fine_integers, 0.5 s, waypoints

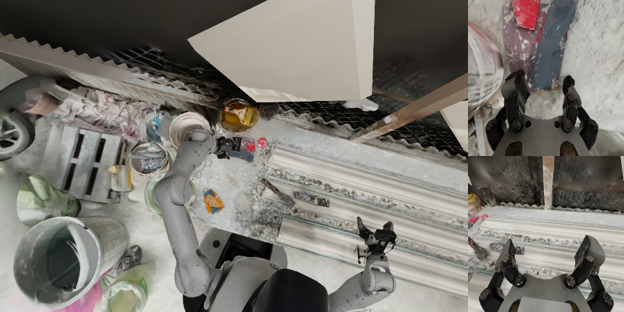R 451 -343 237, 92 26 -28, 27 -96 0, 120. L 501 350 20, 20 -46 -87, -95 -32 -5, 69. Camera 287 221 1438, 14 6 -99, 41 -91 0
45116,-34284,23746,-23682,-3260,-17669,12020,50082,35000,1970,22668,-16527,6443,6875

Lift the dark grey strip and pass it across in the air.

45116,-34285,23746,-23682,-3260,-17669,12020,50215,34952,1604,22645,-16440,6370,1965
